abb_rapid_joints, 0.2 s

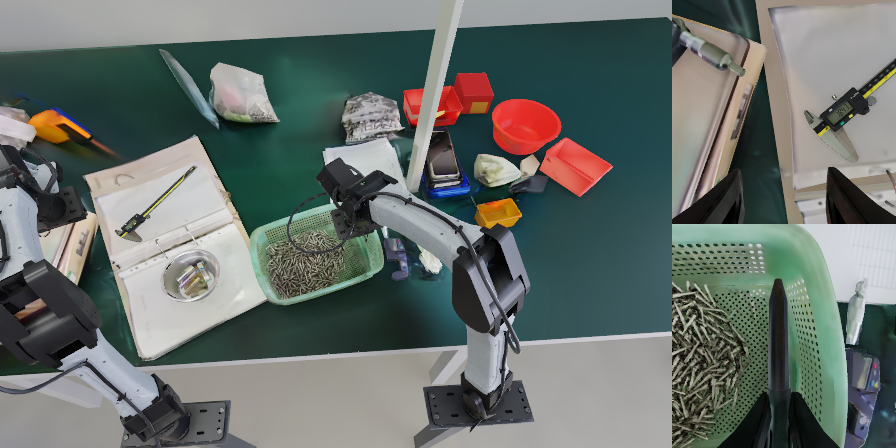R joints 37 108 93 -56 15 22, 371 -88 132, 40 -2 -92, 20 -98 10, 12. L joints 32 106 102 -57 6 10, 399 535 203, 47 17 -87, 34 -94 -1, 45. Camera -134 -27 882, 57 -2 -82, -6 -100 -2
T_ROB_R: MoveAbsJ [36.5,108.4,93.0,-56.1,14.6,21.6], vmax, fine, tool0;
T_ROB_R: g_MoveTo 11.9;
T_ROB_L: MoveAbsJ [31.7,105.9,102.3,-57.2,5.5,10.2], vmax, fine, tool0;
T_ROB_L: g_MoveTo 45.3;

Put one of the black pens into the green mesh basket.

T_ROB_R: MoveAbsJ [37.8,109.4,96.4,-58.3,16.4,22.9], vmax, fine, tool0;
T_ROB_R: g_MoveTo 9.2;
T_ROB_L: g_MoveTo 45.7;
